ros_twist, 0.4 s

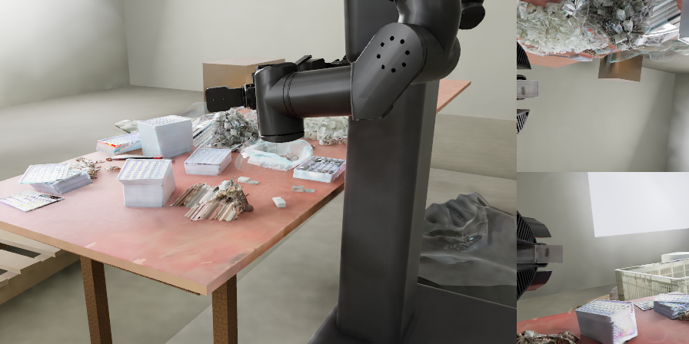R 275 -77 223, 40 91 -5, -11 -1 -99, 17. L 289 -40 221, 54 -84 -5, 11 1 99, 35. Camera -284 979 391, 47 -82 -31, -87 -50 0

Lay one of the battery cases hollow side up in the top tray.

right_twist: {linear: {x: 0.000, y: 0.000, z: 0.000}, angular: {x: 0.00, y: 0.00, z: 0.00}}
right_gripper: {position: 0.011}
left_twist: {linear: {x: 0.004, y: -0.016, z: 0.000}, angular: {x: 0.01, y: 0.01, z: 0.00}}
left_gripper: {position: 0.012}
